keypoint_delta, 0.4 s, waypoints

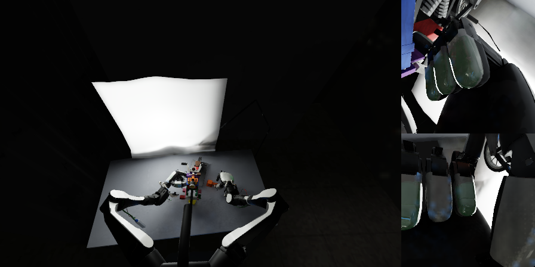R 129 1144 459, -83 49 25, -28 1 -96, 23, tips 44 95 65, 48 50 72, 19 76 -1, 32 72 -13, 47 73 -29. L -73 1057 443, 97 -23 3, 2 22 98, 18, tips 15 -93 65, 20 -51 71, 9 -76 -4, 27 -74 -14, 44 -77 -30. Camera 1200, 1 78 63, 100 -1 0

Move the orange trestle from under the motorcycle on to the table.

R508484509509499519502502512t500499500i500501500 L500502500499503513499497486t500498501i500501501
